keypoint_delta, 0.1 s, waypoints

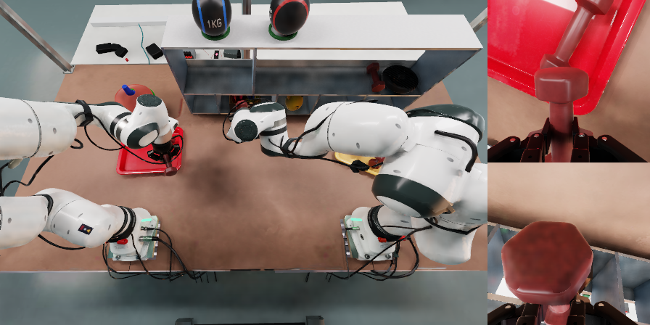R -10 745 530, -4 72 69, -97 14 -21, 27. L -368 818 319, -18 97 -18, 89 24 39, 26. Camera 935, -1 94 35, 100 1 0

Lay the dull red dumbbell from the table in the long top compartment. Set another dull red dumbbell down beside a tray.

R577446531479504494531496507 L582513473475494488524506506
